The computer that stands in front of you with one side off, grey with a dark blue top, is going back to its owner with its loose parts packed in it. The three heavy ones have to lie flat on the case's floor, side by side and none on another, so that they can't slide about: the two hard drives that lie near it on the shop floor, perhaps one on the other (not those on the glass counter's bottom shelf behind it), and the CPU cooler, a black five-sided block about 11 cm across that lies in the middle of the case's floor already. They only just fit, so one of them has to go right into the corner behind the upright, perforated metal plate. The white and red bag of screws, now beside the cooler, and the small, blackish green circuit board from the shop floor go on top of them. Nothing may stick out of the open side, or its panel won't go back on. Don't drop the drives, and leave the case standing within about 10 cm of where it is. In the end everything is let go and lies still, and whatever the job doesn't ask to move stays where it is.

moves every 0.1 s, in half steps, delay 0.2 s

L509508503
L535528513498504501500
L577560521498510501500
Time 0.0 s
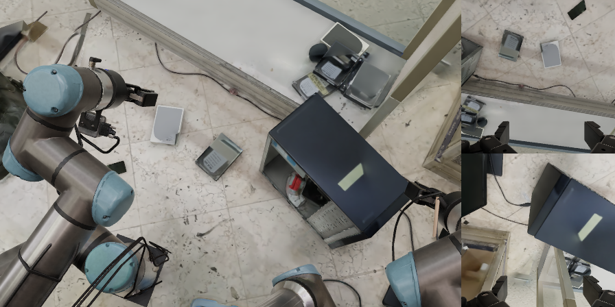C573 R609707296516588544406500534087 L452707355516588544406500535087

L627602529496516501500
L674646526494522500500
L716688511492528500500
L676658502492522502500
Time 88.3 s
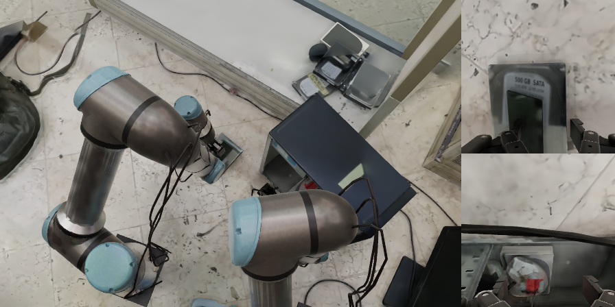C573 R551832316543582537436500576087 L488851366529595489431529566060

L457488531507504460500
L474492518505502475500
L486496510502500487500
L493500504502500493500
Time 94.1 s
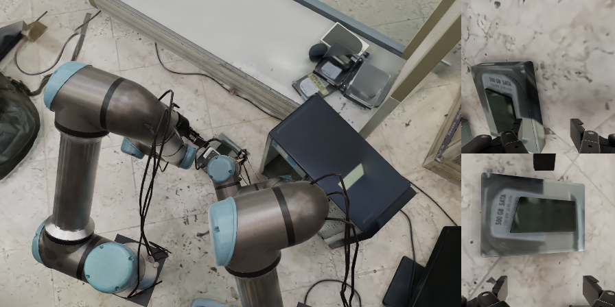C573 R509848346515596525562471573087 L481849372552585491442543569059

R495520506500500500460 L507522496500500500460
R493522506500498500460 L507522496500500500463
R495518506500498500460 L507518496500500500468
R497514503500498500460 L506514498500500500478
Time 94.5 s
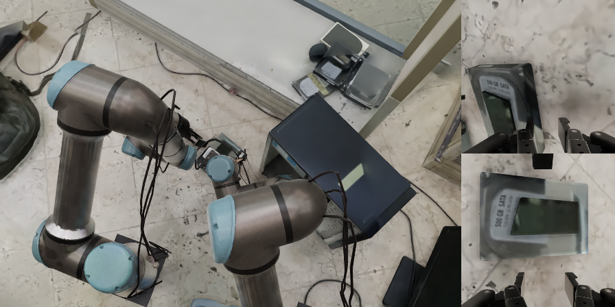C573 R509850347515596525562471573047 L481852371552585491442543569021

R497512503500500500461 L506512498500500500483
R495512504500500500475 L506512498500500500493
R495514506501500502486 L505514496
R495516506501500502492 L507516496
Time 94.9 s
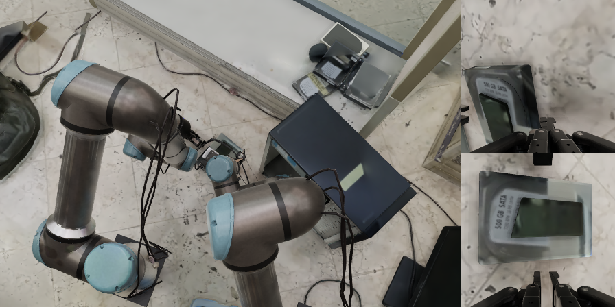C573 R508852347515596525562471573008 L481853371552585491442543569000

R493516506 L509516495
R490516507 L510516493
R490512509 L510512493
R490508507 L510508493
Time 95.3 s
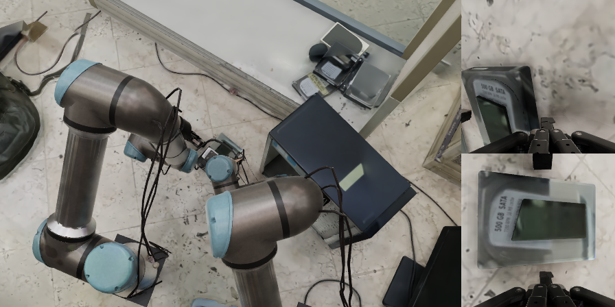C573 R508854348515596525562471573000 L482855370552585491442543569000

R490504507 L510506493
R492502507 L510504493
R492500507 L508502493
R493500506 L507502494
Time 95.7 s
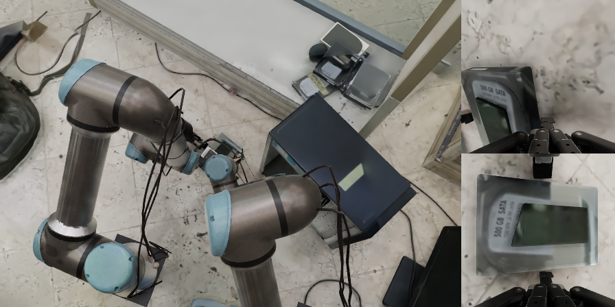C573 R507855349515596526562471573000 L483856370552585491442543569000

R493498506 L507500494
R493498504 L505500494
R493498504 L505500494
R493496504 L505500494
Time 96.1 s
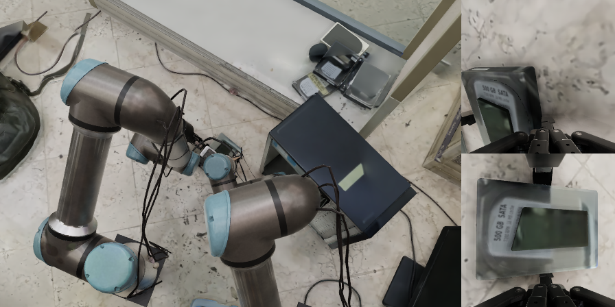C573 R506855349515596525562471573000 L484856369552585491442543569000

R492496507 L506500492
R492494507 L506500492
R492494507 L506500492
R492494507 L506500492
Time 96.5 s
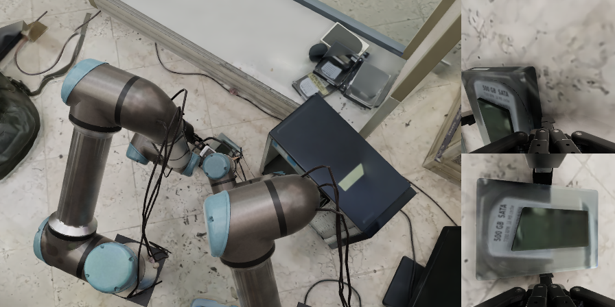C573 R506855349515596525562471573000 L484856369552585492441543569000

R492488507 L508494491
R492484507 L508490491
R492472507 L508478493
R492460509 L507466494
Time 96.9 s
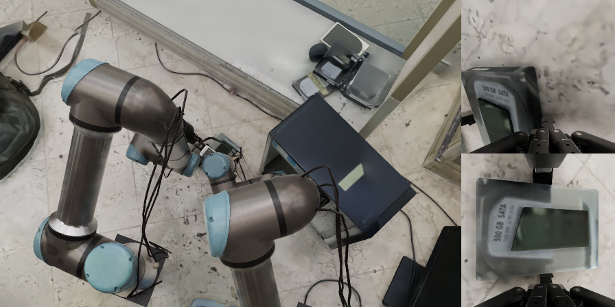C573 R506855349516596524562471573000 L484856369552585492441543569000

R492450509 L507456496
R492446509 L507454496
R492456509 L507462496
R492466509 L507474496
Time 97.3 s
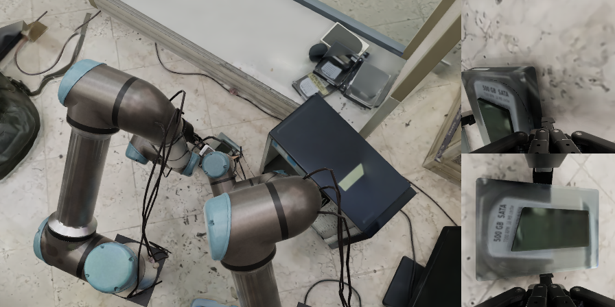C573 R506851349516596524562472573000 L484853369552585492441543568000

R492476509 L507484496
R490484509 L507490496
R492486509 L507494494
R492488509 L507494494
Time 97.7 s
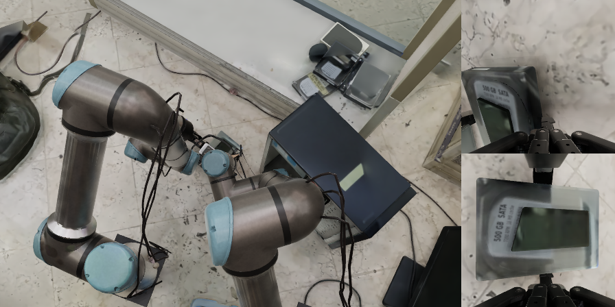C573 R506849349516596524562472573000 L484850369552585492441543568000

R492488509 L507496494
R492490509 L507496494
R490490509 L507496496
R490490509 L507496496
R490490509 L507496496
R490490509 L507496496
R492490509 L507496496
R492490509 L507496496
R496490499 L513496486
R500490487504502501500 L520496475499504498500
R506490477 L525496465
R510490470 L527496459
R511488466504504501500 L528496454501506498500
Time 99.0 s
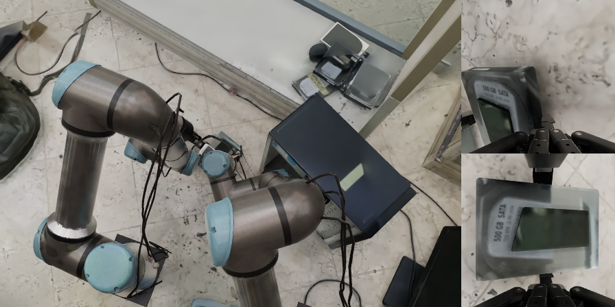C573 R507848347516596524562471573000 L484850367552585491441543569000

R510488464 L530496454
R512488463 L529496452501506498500
R511490466504504501500 L528496454
R513490467 L531496455
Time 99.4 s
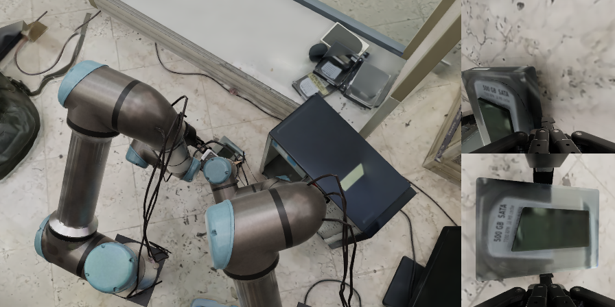C573 R509848342517596524563471572000 L487849363552585491443542570000

R514490469505504503500 L531496455499504498500
R516490468 L533498455499506498500
R518490468505504503500 L534498454499506498500
R517490466 L534498454499506498500
